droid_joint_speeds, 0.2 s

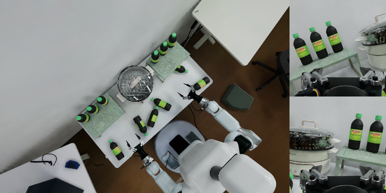R joints -94 65 39 103 18 13 -13, 446 -304 172, 96 24 -11, 25 -96 11, 90. L joints 98 -78 -37 -111 7 -13 4, 425 267 185, 99 -9 -8, -11 -94 -33, 90. Camera 461 86 1594, 9 -8 -99, -67 -74 0

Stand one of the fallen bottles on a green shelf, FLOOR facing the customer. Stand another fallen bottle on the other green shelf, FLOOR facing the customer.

[0.11, -0.29, -0.10, -0.11, -0.36, 0.14, -0.18, 0.00, 0.03, 0.43, 0.12, 0.05, 0.30, -0.07, -0.12, 0.00]
